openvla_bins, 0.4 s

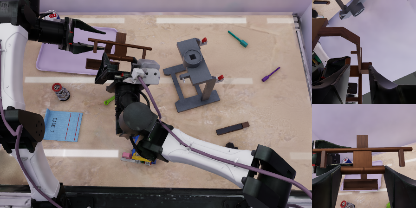R -88 -112 659, -6 -97 23, 89 5 46, 70. L -150 -167 698, 88 4 47, 17 -96 -24, 31. Camera 907, -2 -37 -93

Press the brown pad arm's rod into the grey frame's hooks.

128 128 128 128 129 127 87 128 128 127 129 128 129 93
